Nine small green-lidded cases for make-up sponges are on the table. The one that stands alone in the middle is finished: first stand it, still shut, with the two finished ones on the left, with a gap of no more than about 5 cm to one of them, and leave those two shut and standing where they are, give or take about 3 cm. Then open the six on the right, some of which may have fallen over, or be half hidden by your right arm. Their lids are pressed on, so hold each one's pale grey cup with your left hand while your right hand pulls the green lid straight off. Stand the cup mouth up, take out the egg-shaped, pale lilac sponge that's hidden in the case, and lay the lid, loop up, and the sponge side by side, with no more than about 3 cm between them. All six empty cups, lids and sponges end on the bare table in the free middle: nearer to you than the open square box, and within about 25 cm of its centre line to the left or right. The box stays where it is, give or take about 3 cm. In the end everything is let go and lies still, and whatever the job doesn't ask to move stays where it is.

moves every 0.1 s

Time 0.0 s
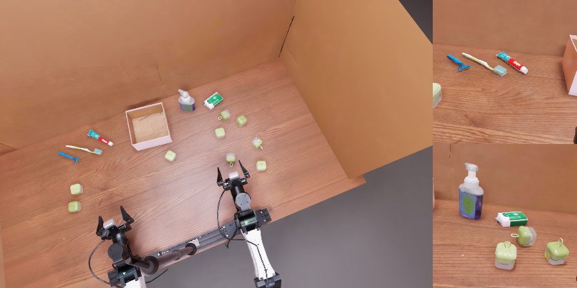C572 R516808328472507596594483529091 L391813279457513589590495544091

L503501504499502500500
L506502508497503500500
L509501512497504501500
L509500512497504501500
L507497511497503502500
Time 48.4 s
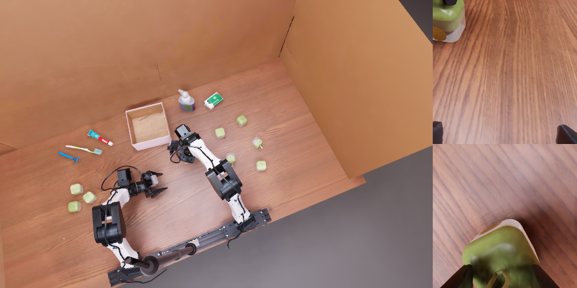C572 R466844346477597499527507596034 L438847316585543531537494407070

R489485510506522492494 L498488509506501499500
R492492512505517496494 L498493508504500500500
R496500510503512497500 L498495507503500500500
R495501509503509498500 L499497505
R493499508504506500500 L499498503
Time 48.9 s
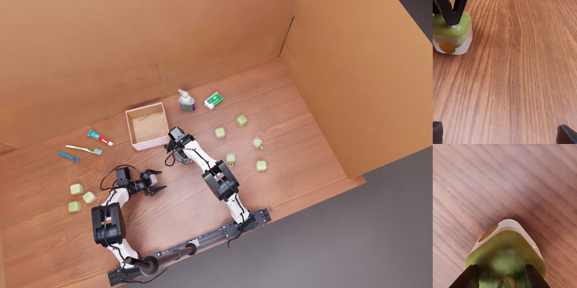C572 R465845346486599503541503591027 L438845318585541532536498407070

R491498508504505501500
R493498507503504501500
R495498505501504500500
R495497505501503500500
R495497505501503501500
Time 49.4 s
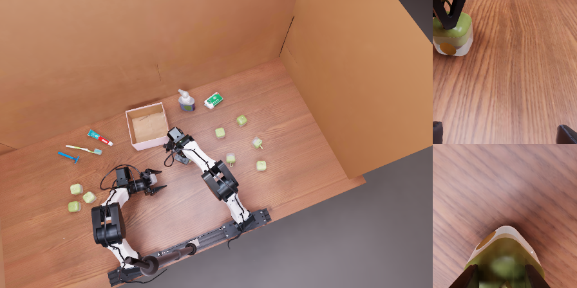C572 R464845347486599505543502590027 L438845319585541533536499407070

R495497505
R495497504
R496497504
R497498503
R498497502
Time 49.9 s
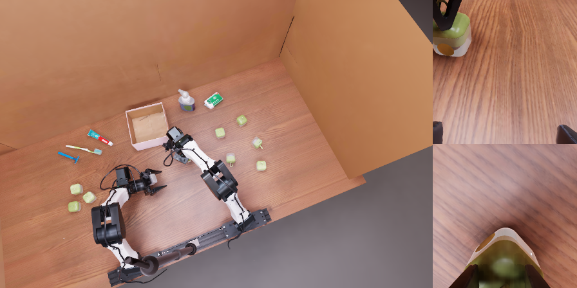C572 R463845348486599506545502589027 L438845319585541533536499407070

R499497501
R499497501
R499498501
R499498501
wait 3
R497484504502499502535
R494471509504499503535
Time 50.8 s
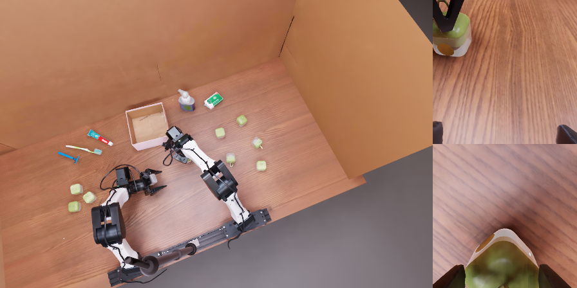C572 R462844348485599506545501589053 L438845319585541533536499407070

R494470510505499504518
R496477508505492508500
R501484503503486510500
R504487499503481513500
R509491493500479514500
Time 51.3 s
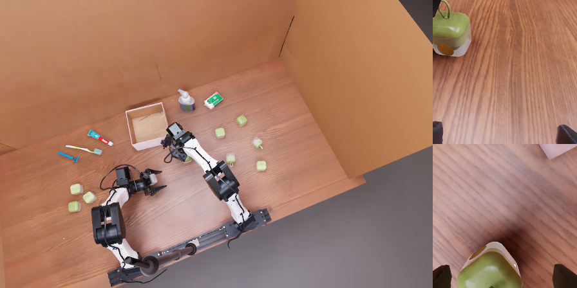C572 R460839352476597509535500594062 L438845319585541533536499407070

R510496489499477515505
R508498487498475515505
R507498485498475516505 L505503510
R506496486499475517500 L510506521500502500500
R504494487500475518500 L514509528
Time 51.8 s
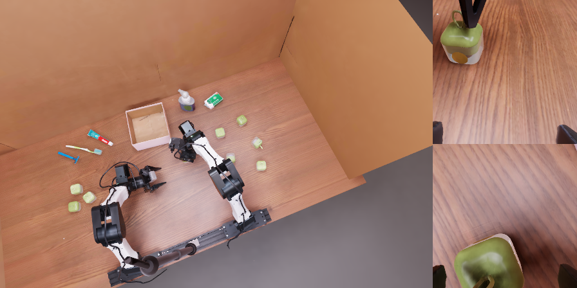C572 R464842350461592497510507599068 L438843324585540534536502407070

R503492489501475520500 L518517527497503500500
R501492491501475520500 L519522522495503500500
R501494490500475520500 L517522523495503500500
R501501490500477518505 L516521522495502500500
R501509491499479517505 L516521520495502500500
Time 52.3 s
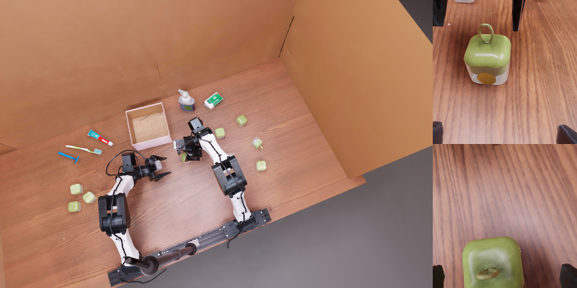C572 R465842349446583486482505598072 L443845336586540531533504406070

R498519493500485513500 L519523519494502500500
R496526495500491510500 L522524519494502500500
R497519494499495507500 L527526514494502500500
R502514488496497504500 L528526508494501500500
R503508488496498503500 L527525505494500500500
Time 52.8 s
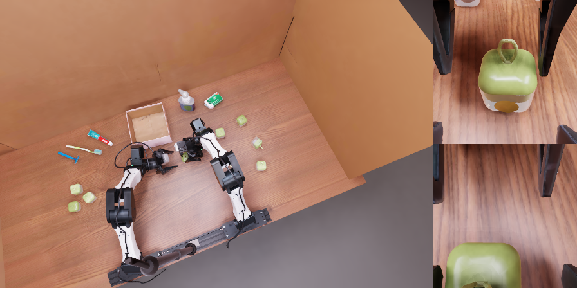C572 R463847349442579483473501596073 L452848344587540529530503405070

R503506490496498503500 L523523503494499500500
R503506490496499503500 L515521501494499500500
R503505490496499503500 L513521500494499500500
R503505492497499502500 L512521500495500501500
R502502497 L514520500496500501500
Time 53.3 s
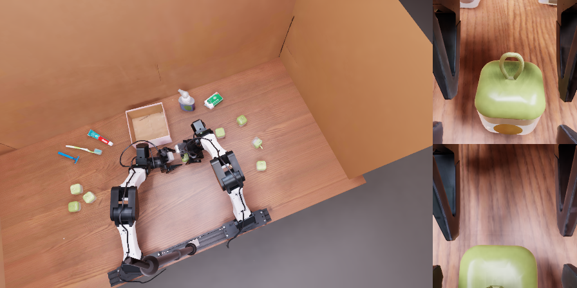C572 R463849347440577480471503596073 L456850346587540529531502405070

R502501499 L515520500496500501500
L514520499496500501500
L514521499496500501500
L512520499496500501500
L510519498496500500500
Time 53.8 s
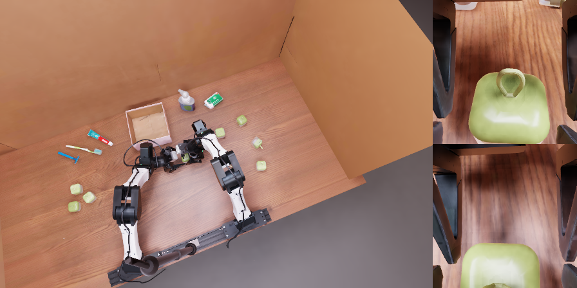C572 R464849347439577479471503596073 L460851347587540528530501405070

L507518498496500500500
L506518497496500501500
L505518496497500501500
L506518496497500501500
L505516496497500501500
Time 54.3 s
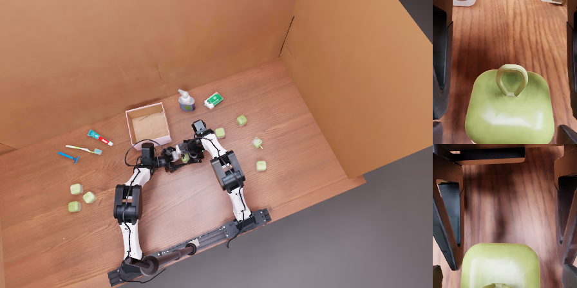C572 R464849347439577479471503596073 L461853347587541528531500405070

L503511496
L501505498
L499502499
L500502499
L500502499
L500502499
L500502498
L500502498
L500502498
L500502498
L500502498
L500501498
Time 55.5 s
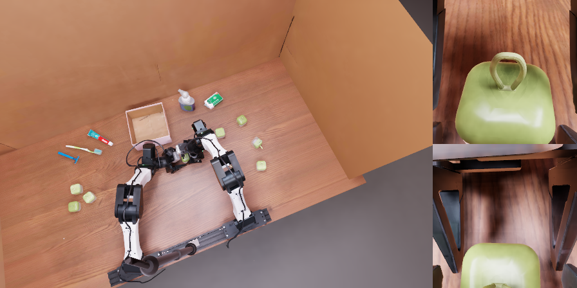C572 R464849347440577479471503596073 L461855346587541528531499405070

R500500500500500500495 L500502498499501500462
R500500500500500500495 L500502498499500500462
R500500500500500500494 L500501498499500500482
R500500500500500500494 L500501498499500500489
R500500500500500500494 L500501498499500500489
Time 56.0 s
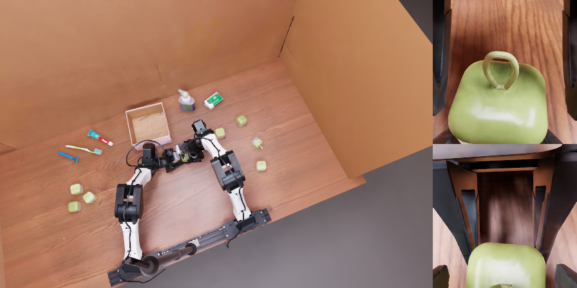C572 R464849347440577479471503596064 L461855346587541528531499405043

R500500500500500500494 L500501498499500500489
R500500500500500500494
R500500500500500500494
R500500500500500500494
R500500500500500500494
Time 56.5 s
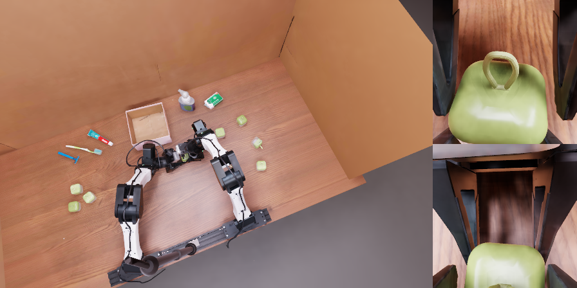C572 R464849347440577479471503596053 L461855346587541528531499405043

R500500500500500500494
R500500500500500500494
R500500500500500500494
R500500500500500500494
R500500500500500500495
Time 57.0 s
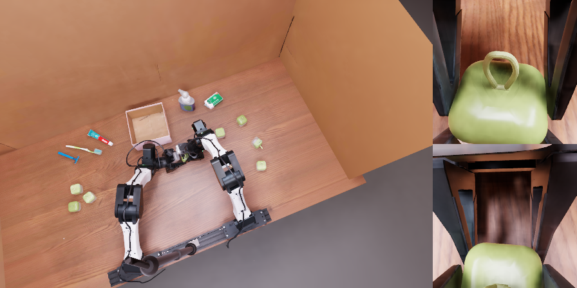C572 R464849347439577479471503596047 L461855346587541527530499405043

R500500500500500500495
R495488503501500504507 L496516498496498503490
R490476505503500507500 L493530494493496506490
R490475505503499508500 L493531495493496506490
R484461508505499512500 L491545491489494508490
R478447510507498517500 L488559488486492511490
R478446510507498518500 L488561488485492512490
R483439515508498520500 L487564487484491512490
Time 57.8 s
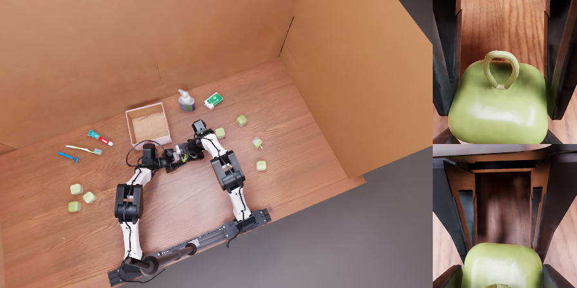C572 R464849347439577479471503596047 L461855346587541527530499405043

R489432519509498523500 L486567486484491513490
R488433519509498522500 L486567486484491513490
R488440517510498518500 L486566486484491513490
R488454513510498512500 L486566486484491513490
R490465508508498509500 L486566486484491513490
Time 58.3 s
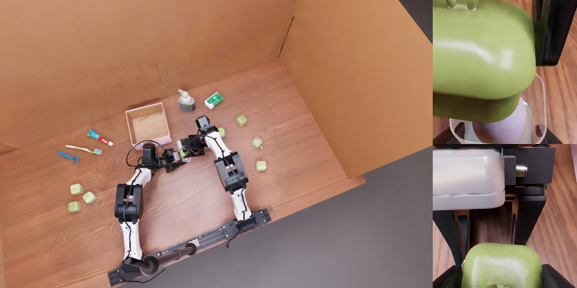C572 R463839350429567481472497596047 L461855346587541527530499405043

R490476503506499503500 L489554489487493510490
R490482500505499499500 L491544491490494508490
R491488498503500496500 L492536493492495507490
R492493497502500495500 L493532493493496506490
R496491499502501494500 L494527495494497505490
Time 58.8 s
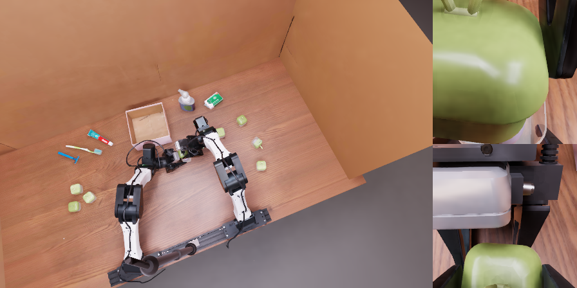C572 R461839349430569480470497595047 L461855346587541527530499405043

R500490501502501494500 L495523496495497504490
R501488502502501495500 L496519496496497504490
R500487503502501496500 L496517497496498503490
R499487503503501496500 L497514497497498502490
R499487503503501496500 L497511498498499502490
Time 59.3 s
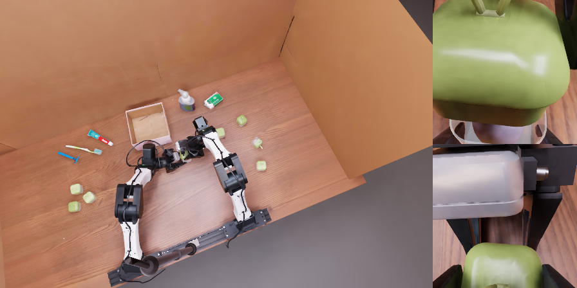C572 R463839347435573479471502596047 L461855346587541527530499405043

R499487503503501496500 L498509499
R499486503503500497500 L498506499499499501490
R497485504503500498500 L498506499
R496486504504500499500 L498506499
R496487504504500500500 L498507499
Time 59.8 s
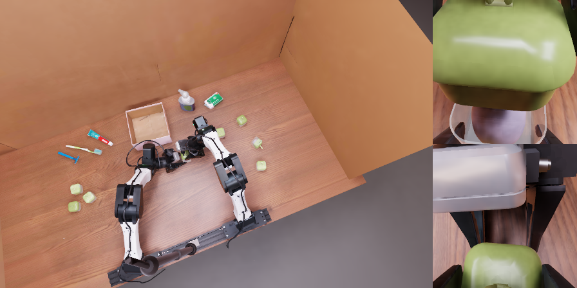C572 R464839347438575478472504596047 L461855346587541527530499405043

R496487503504500500500 L498507499
R495487503503500500500 L498507499
R496487503503500500500 L498507499
R496488503503500500500 L498507499
R497491502 L499507499
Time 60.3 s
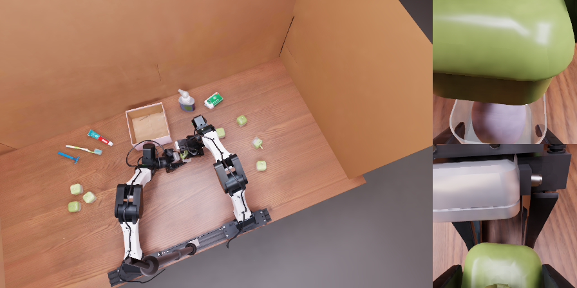C572 R464837348438576480471502596047 L461855346587541527530499405043

R498495501 L498506499
L498506499
L499506499
L499506499
L499506499
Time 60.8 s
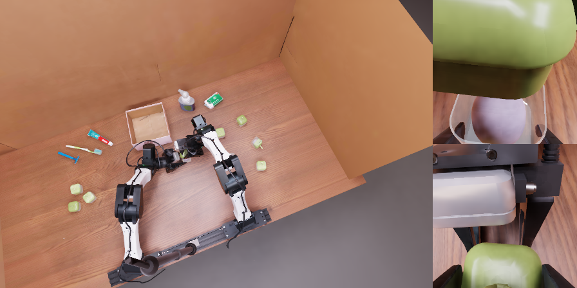C572 R463836348438576481472501596047 L461855346587541527530499405043

L499506499
L499506499
L499506499
L499506499
R515500503 L499502500499500500490
R530500506 L500499500500500499490
R526500507
R531501512502500500500
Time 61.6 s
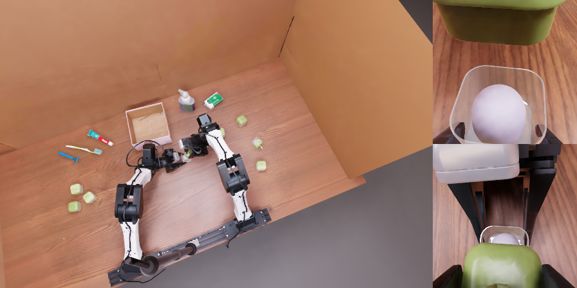C572 R470836349439576479473504596047 L461855346587541527530499405043

R535503510
R527503508502498500500
R524515510503498501500
R519527507503497500500
R514538502
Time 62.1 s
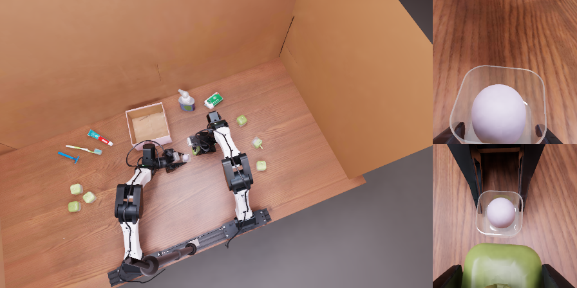C572 R478836353438577483472499596047 L461855346587541527530499405043

R512549497498499499500
R510555491493499498500
R510553488492500498500
R509546489493500498500
R509540489494500498500
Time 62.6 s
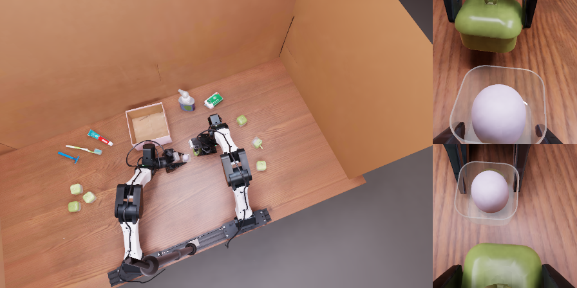C572 R478847354438577483471498596047 L461855346587541527530499405043

R509534489494500498500
R509531488493500498500
R509528488493500498515 L500499500499500500527
R509526488494500498515 L500499500499500500527
R509524489494500498509 L499499503501500500517
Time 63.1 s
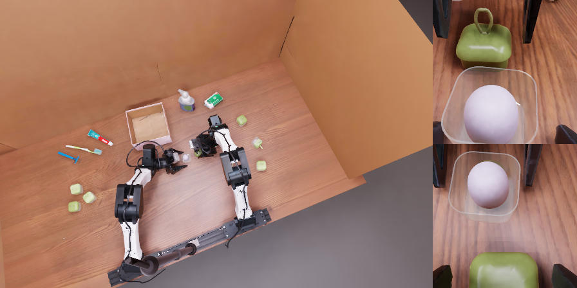C572 R479850354438577483471498596061 L462855345588540526529498404069

R509524489494500498500 L499499505
R509524489494500498500 L499499504
R509524489494500498500 L499500504
R506507496497500499500 L485497499
R501486506501500501500 L471495494
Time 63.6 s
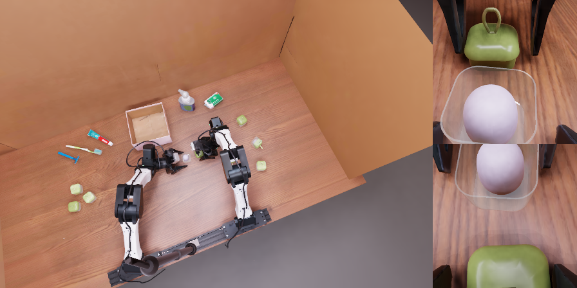C572 R480854351440577479471503596061 L461855344588540525528498404069

R497474512505500502500 L467492492
R493467514506504499500 L463489487502498501500
R490462512506509497500 L464487484503497502500
R488462507504515492495 L469484481504496502500
R486466501502519490495 L474482481505497502500
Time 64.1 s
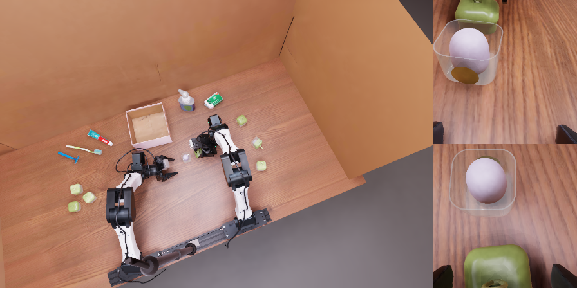C572 R479847354442580486479502598058 L450854335588541525530494405069

R486476493498522487494 L478479481506497502500
R489483490495525486494 L480476481507497501500
R491486491496526485494 L479472480508497501500
R492485493497527484494 L478470480508498501500
R491484496499527485494 L479467482510498500500
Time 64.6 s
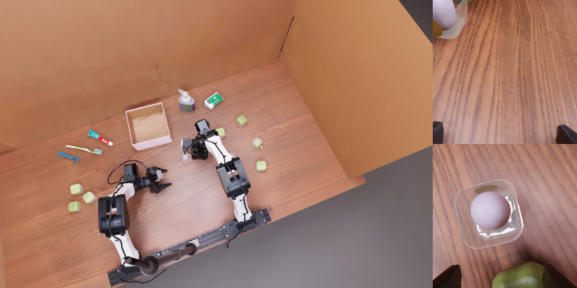C572 R474844349457590494505509599048 L442854321585545528536489407069

R490483498500526485494 L481464486512499500500
R493484501501521490494 L487464496513500500500
R490482504503521490494 L492465508515502499500
R486478507505522490494 L496466515516503499500
R480478507506523489494 L497466516516503498500
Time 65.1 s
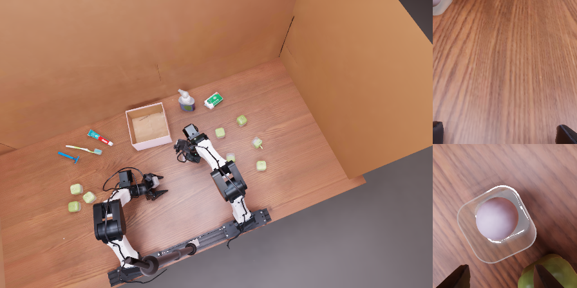C572 R471844346473596499530509595037 L438853314584547528538487408069

R480482507505524488494 L497466517515502498500
R487486508505520492494 L497466517515502498500
R492496509504515494494 L498468516513502497500
R496501508503510496495 L499476513510502497500
R494503507503507497500 L500485510507501498500
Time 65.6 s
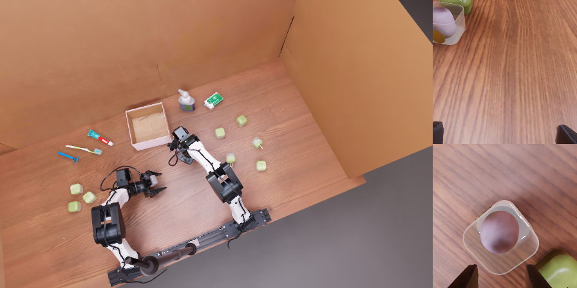C572 R468843346484599504547504588028 L438847317585543532537496407069

R492501505503505499500 L500492505504501499500
R491501505503504499500 L500496503
R491502505503504499500 L500498502
R492501505503503499500
R492498505503502500500
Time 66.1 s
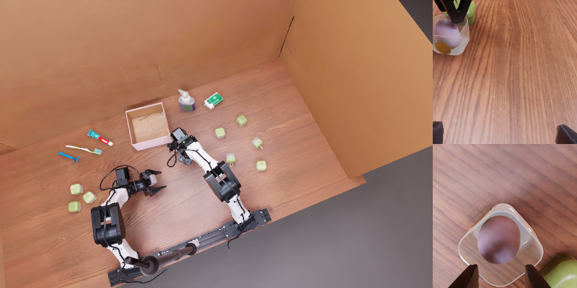C572 R468846346487599505550503587028 L438845318585541532536499407069

R492495505503502501500
R492495505503501501500
R493495505503501501500
R493495505503501501500
R494495504
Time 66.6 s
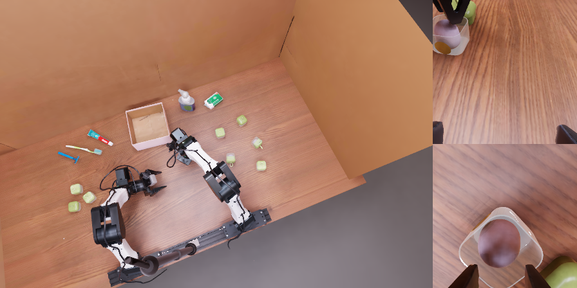C572 R467846346486599506551502586028 L438845318585541532536499407069

R495495504
R497497503
R498498502
hold
hold
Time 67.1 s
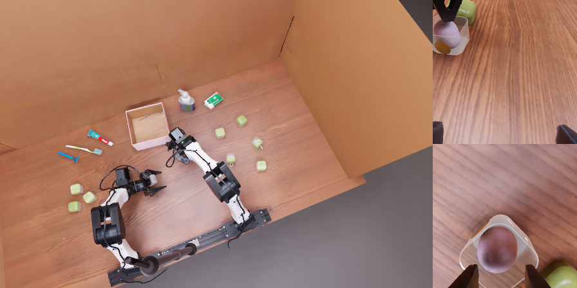C572 R466844347486599508551500586028 L438845318585541532536499407069

hold
hold
R498508499499500499500
R496516498498500498500
R497521498497500498500
R499521498497500498500
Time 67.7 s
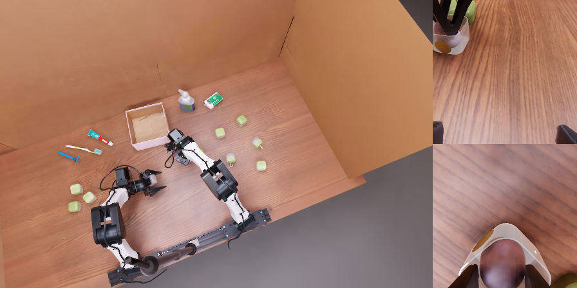C572 R465850347488599506551501586028 L438845318585541532536499407069

R501514500
R501510500
R502509499
R503509498
R504509497498500498495
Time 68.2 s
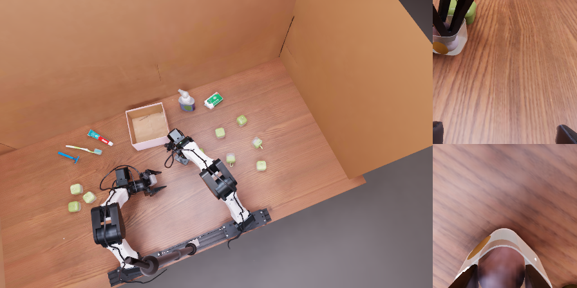C572 R464851348487599506551501586027 L438845318585541532536499407069

R503509497498500498495
R503509497498500498495
R504508497498500498495
R504508497498500498495
R500500500500500500495
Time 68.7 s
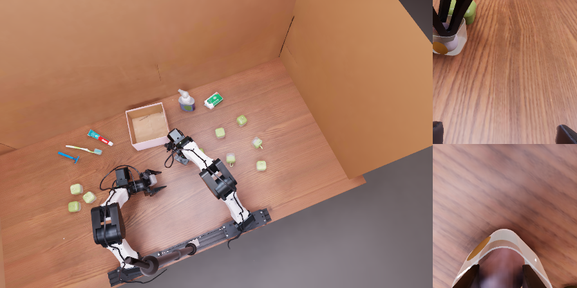C572 R464851348487599506551501586024 L438845318585541532536499407069

R500500500500500500509
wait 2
R500490500501500501500
R500479500503500502500
R500466501505500504500
R499453501507500506500
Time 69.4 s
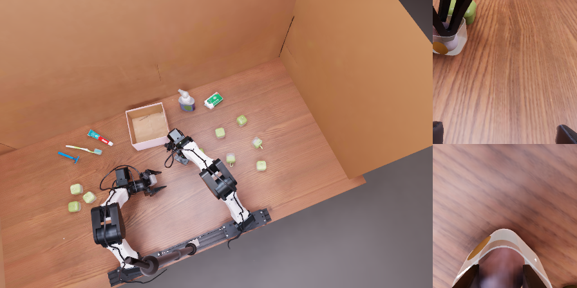C572 R464850347487599506551501586024 L438845318585541532536499407069

R505442504509500508500
R511435508511500509500
R524448511508500507500
R538465512504500503500
R538480508
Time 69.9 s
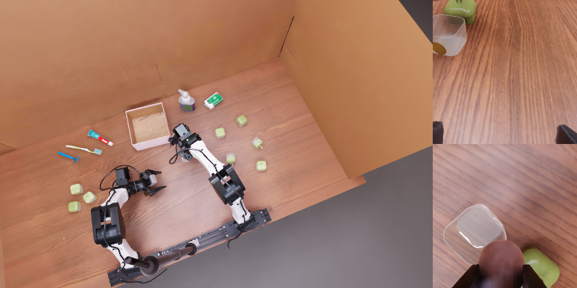C572 R471837352484598513553497585024 L438845318585541532536499407069

R539485506501498500500
R539482506501496501500
R532479504502496502500
R530483505502496502500
R527487502501496502500
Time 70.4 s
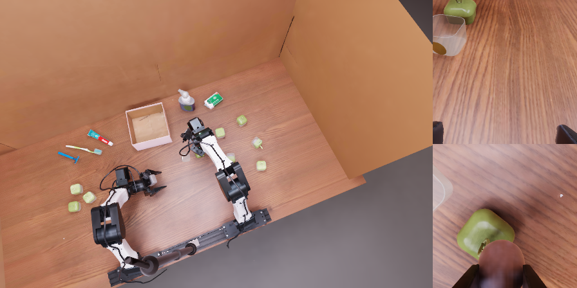C572 R485838356487599511553497585024 L438845318585541532536499407069

R525490501501496502500
R523490500501497502500
R514493498501497503500
R508495497501497503500
R504497496501498503500
